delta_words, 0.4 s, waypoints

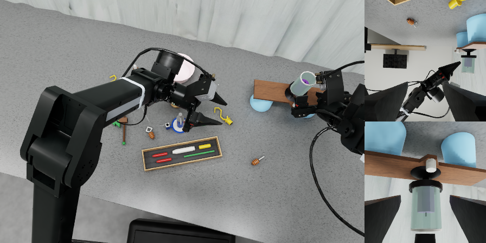R 372 598 311, -10 66 75, -99 0 -13, 67. L 110 569 246, 92 28 -28, 28 4 96, 58. Camera 743, 2 93 36, 100 -2 0

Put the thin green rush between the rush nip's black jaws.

R left 51 up 6 near 47 tipnear 13 cw 17 tipleft 10 close 19 L left 79 up 29 near 36 ccw 4 open 1
